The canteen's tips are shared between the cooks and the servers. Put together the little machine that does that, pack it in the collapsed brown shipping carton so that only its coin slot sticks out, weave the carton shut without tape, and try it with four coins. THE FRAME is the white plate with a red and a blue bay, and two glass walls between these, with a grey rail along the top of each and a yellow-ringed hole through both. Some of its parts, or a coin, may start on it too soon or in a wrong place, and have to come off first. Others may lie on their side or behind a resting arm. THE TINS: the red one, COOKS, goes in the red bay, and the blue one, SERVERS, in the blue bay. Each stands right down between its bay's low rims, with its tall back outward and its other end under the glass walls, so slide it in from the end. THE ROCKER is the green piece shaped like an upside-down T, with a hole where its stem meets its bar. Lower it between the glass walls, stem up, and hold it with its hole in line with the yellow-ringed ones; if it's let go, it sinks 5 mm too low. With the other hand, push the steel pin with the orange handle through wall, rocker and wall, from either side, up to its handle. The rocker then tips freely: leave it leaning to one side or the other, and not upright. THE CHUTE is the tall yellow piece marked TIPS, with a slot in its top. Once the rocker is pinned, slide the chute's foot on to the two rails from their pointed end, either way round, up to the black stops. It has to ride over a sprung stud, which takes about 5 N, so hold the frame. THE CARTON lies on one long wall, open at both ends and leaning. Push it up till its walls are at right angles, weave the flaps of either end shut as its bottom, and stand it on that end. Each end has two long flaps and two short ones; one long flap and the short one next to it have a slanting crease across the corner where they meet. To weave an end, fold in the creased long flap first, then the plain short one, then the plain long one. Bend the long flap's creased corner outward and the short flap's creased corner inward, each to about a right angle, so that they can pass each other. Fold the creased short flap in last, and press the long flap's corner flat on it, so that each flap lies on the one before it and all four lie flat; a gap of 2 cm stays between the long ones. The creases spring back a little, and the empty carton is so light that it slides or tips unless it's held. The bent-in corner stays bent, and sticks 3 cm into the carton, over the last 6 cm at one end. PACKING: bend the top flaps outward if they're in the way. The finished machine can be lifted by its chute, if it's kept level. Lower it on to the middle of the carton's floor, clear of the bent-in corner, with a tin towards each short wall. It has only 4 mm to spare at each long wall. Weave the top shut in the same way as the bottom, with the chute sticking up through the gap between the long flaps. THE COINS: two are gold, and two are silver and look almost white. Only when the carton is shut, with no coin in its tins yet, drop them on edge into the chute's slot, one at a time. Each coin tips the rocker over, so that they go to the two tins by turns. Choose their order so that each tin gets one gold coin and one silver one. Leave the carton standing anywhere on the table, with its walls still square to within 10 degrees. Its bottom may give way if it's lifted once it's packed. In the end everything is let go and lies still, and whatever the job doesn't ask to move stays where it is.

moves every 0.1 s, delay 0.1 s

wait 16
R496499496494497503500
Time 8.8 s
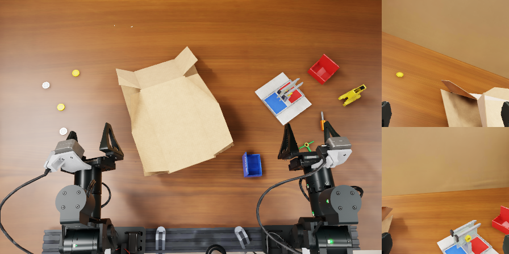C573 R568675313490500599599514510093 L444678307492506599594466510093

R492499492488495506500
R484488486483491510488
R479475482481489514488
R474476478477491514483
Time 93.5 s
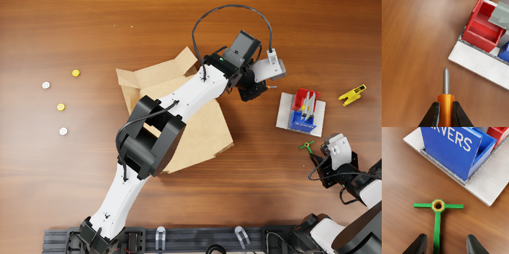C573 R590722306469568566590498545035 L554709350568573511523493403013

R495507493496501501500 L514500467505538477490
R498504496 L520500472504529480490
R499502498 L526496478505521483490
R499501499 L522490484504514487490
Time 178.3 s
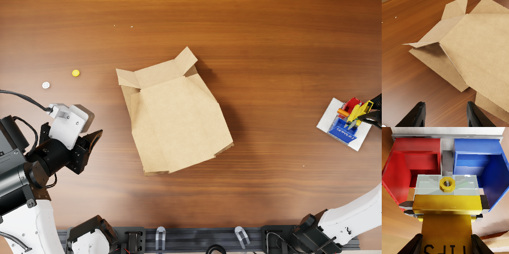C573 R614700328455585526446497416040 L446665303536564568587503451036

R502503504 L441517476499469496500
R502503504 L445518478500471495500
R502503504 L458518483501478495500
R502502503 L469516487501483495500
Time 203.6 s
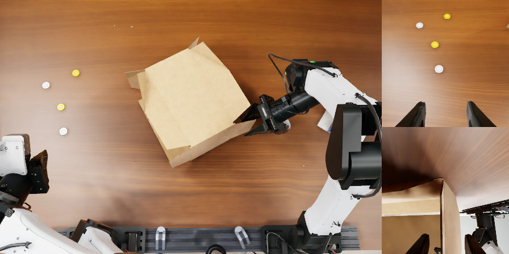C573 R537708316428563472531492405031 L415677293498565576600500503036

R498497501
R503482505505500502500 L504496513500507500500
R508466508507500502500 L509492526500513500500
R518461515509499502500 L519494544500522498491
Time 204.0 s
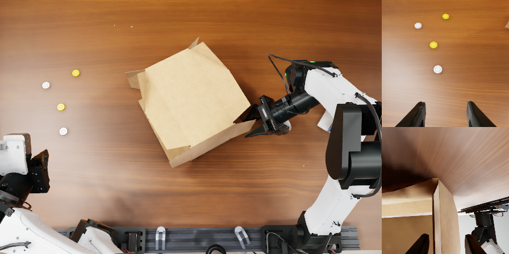C573 R537707315428562469530488405031 L417678294501565576600499499036

R527461521512498502500 L525497555499527497491
R522455520523494501500 L531502562496529495489
R512451518533490500500 L533503565496528495493
R500445513541486499500 L534505566495525495490
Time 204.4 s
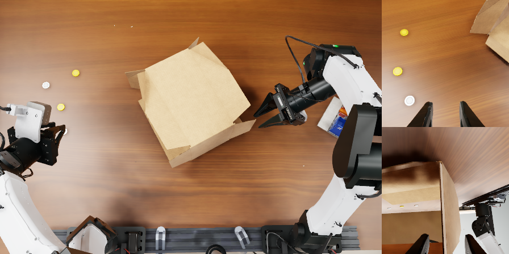C573 R544697319428563471529489405031 L424679309526566570596493471024

R494439511546484499500 L536508564494523494493
R489441509547482498500 L537509564493521495491
R487444508546482498500 L537509564493519495494
R487446508545482498500 L538509563493517496495
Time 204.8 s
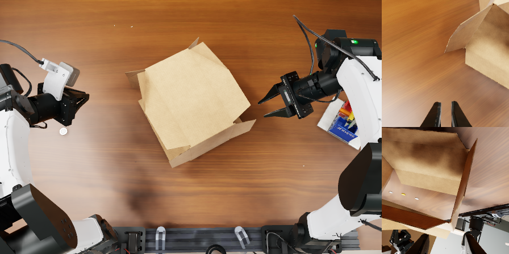C573 R544681322433574491542527414031 L438684334552569551581481444009

R487446507545482498500 L538510563492515496500
R487446507544481497500 L538509564492513496496
R486445506544481497500 L538508566493511497500
R485448508544480496506 L534506558495509497500
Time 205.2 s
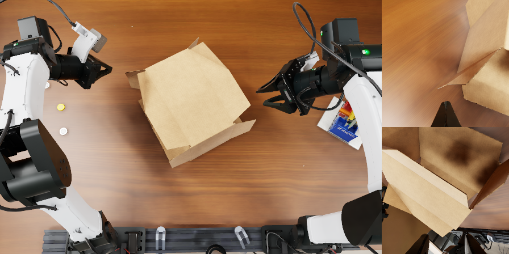C573 R540668325436576511556556438031 L450688354563571532568470434000

R483451507544478494506 L529505550496507498500
R481455508543477492500 L518503531498504499500
R479458508542476491500 L510501517
R479460508542475490500 L507502498
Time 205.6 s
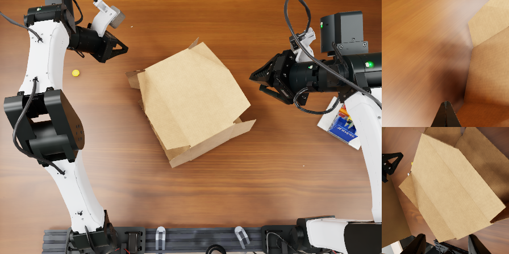C573 R535658330437572527568569475037 L458691368566571524563465431000

R478461508542475489500 L507504488
R478461508543474488506 L508506479
R477462508543474487506 L508498476
R476464508544474485505 L506489485504501500500
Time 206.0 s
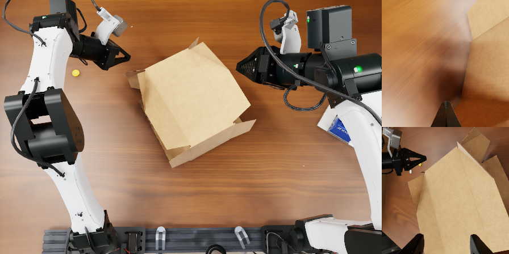C573 R529653334436568536575565511040 L458696365566572522563462432000

R475466509543474484500 L505487493504501500500
R474471509542474483500 L504490499503501500500
R473475512541474482500 L504492500503501500500
R470486514537473479505 L504492500503501500500
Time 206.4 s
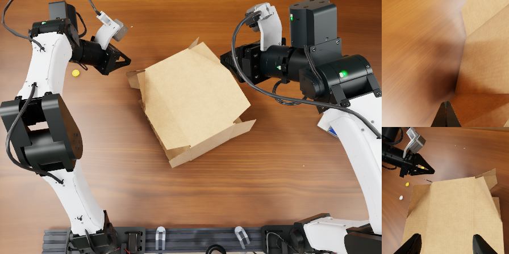C573 R520646338435561546575538554044 L459695361566572522563463432000

R469494516535473476505 L504493500
R472507515526473476500 L504492500503501500500
R475516513518474476500 L504492500
R479531511506475475500 L504492500
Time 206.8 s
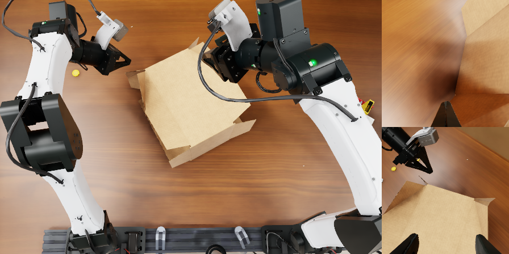C573 R510650343438565544562507578048 L459695361566572522563463432000

R479542510499475474500 L504492500
R478546511495475475500 L504492500
R478546512494475476500 L504492500
R481538512498478483500 L503494500
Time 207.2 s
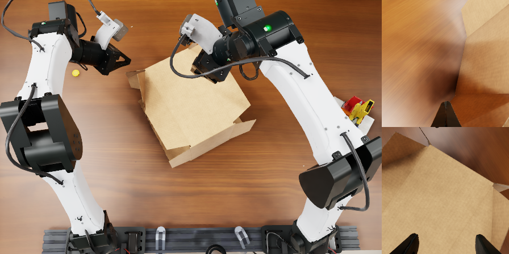C573 R506669344454587519545504589048 L459694361566571523563464431000

R484531511502482489500 L503497500
R490512506504488496500 L502500500
R493497503506491500500 L502500500
R494488502506493502500 L502500499
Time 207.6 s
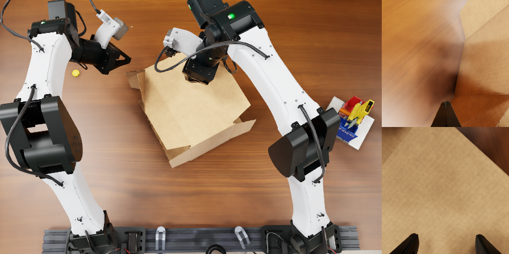C573 R503683347466594508533504594048 L459693361566571524563465431000

R493487501505494503500
R493487501505495503500
R493489500504495503500
R493490500503495503500
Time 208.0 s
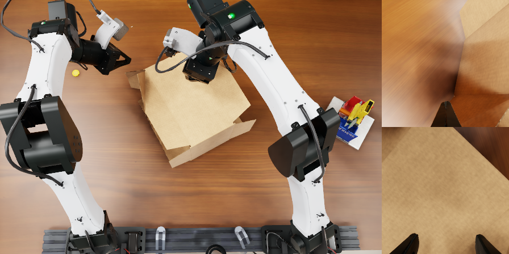C573 R503683347466594509531502595048 L459693361566571524563465431000

R493490500503495503500
R493490500504496503500
R493492500503496503500
R493493499503496503500
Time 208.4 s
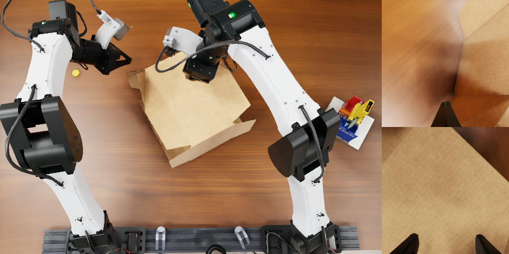C573 R503682347466594509531502595048 L460693361566571524563465431000

R493493499503496503500
R493493499503496503500
R493493499503496503500
R493493499503496503500
R495494497502496502500
R495494497502496502500
R495494497502496502500
R495494497501496502500
R496494498501497502500
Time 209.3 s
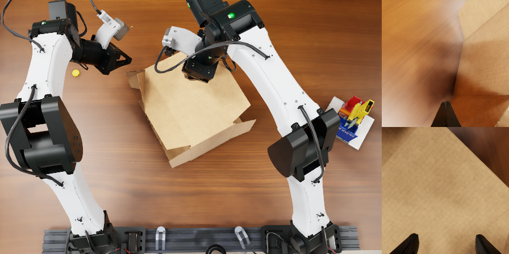C573 R502682348466593510530501595048 L460693361566571524563465430000

R496494498501497502500
R496494499501498502500
R496494498501498502500
R496494499501498503500
R496494499501498502500
R497494498501498502500
R496503498501498502500
R496511497501498502500
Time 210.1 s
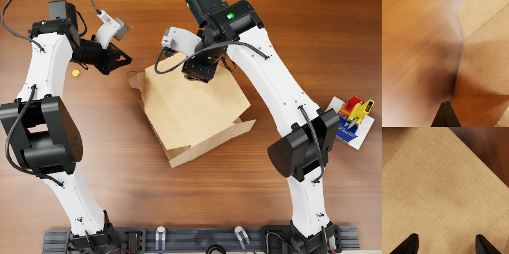C573 R502682348466593510529500596048 L460693361566571524563465430000

R498512494
R499504492501498502500
R498496494503498504500
R499499494501498503500
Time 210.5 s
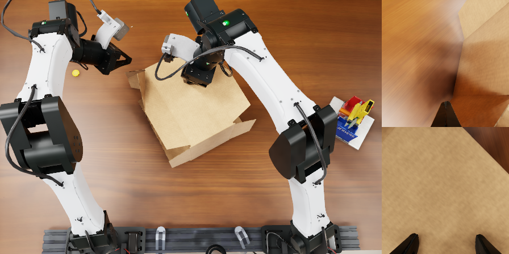C573 R501689348466593510529500596048 L460693361566571524563465430000

R499500494
R498503494
R498506494
R499509494
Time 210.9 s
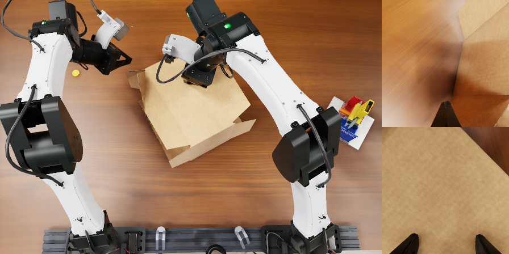C573 R501689348465593512529499596048 L460693361566571524563465430000

R499512494
R499513494
R499513493497498500500
R499513493496498500500
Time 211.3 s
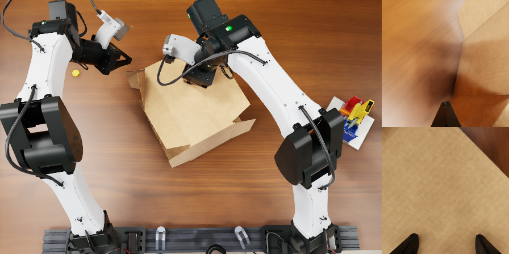C573 R501688348464592514529497596048 L460693361566571524563465430000

R499513493496498499500
R499513493496498499500
R499513493496498499500
R499513493496498499500
R499513493496498499500
R499513493496498499500
R499513493496498499500
R499513493496498499500
R499513493496498499500
R499513493496498499500
R499513493496498499500
R499513493496498499500 L500502490
R499513493496498499500 L500503479
R499513493496498499500 L501502471
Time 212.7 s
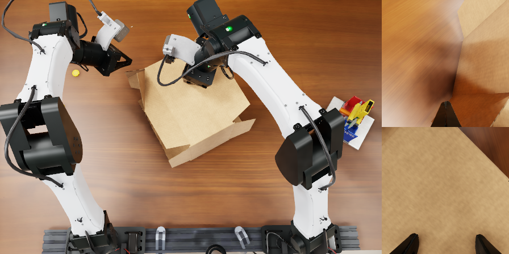C573 R501688349463592514529497596048 L460693361566571524563465430000

R499513493496498499500 L500499470
R499513493496498499500 L503499471
R499513493496498499500 L506501472
R499513493496498499500 L512504476
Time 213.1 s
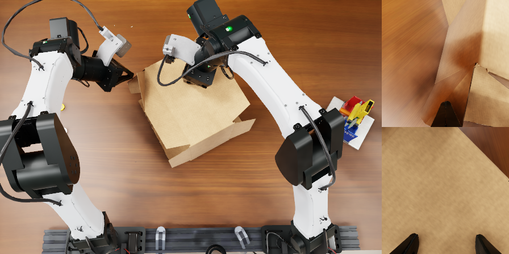C573 R501688349463592514529497596048 L462693349566571524562466430000

R499513493496498499500 L516506479498499499500
R499513493496498499500 L520512488496499499500
R499513493496498499500 L518515495495499499500
R499513493496498499500 L514516500495498499500
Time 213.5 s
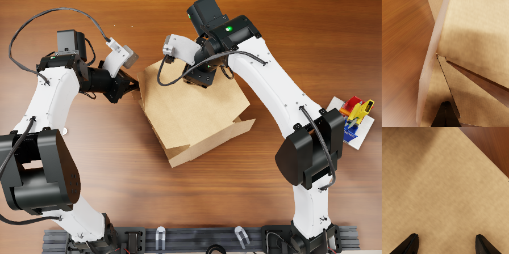C573 R501688349463592514529497596048 L467694344567570525561467428000

R499513493496498499500 L507513500495498500500
R499513493496498499500 L503511499495498500500
R499513493496498499500 L494502494496498501500
R499513493496498499500 L488493489496498501500
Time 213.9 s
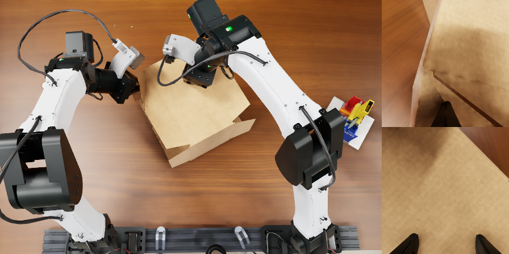C573 R501688349463592514529497596048 L470695344567570525561466428000

R499513493496498499500 L488494490497498501500
R499513493496498499500 L490495498
R499513493496498499500 L492500501
R499513493496498499500 L494503500
